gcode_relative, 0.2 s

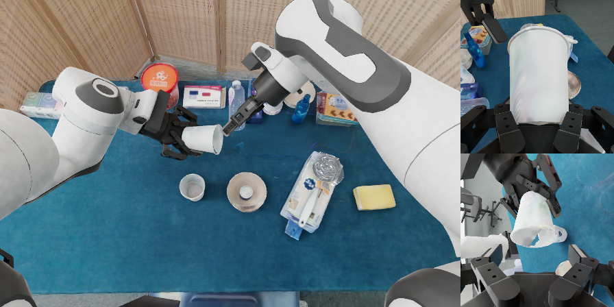R 535 50 267, -49 59 -64, 65 -23 -72, 85. L 514 132 197, -5 -82 -58, -100 6 -1, 47. Camera 243 21 854, 36 4 -93, 13 -99 1

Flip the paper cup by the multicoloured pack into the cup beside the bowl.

T1 G91 G1 X-5.4 Y6.4 Z-6.7 A0.0 B0.0 C0.0 S84.9
T2 G91 G1 X-0.5 Y0.2 Z0.1 A0.0 B-0.3 C-0.1 S46.5
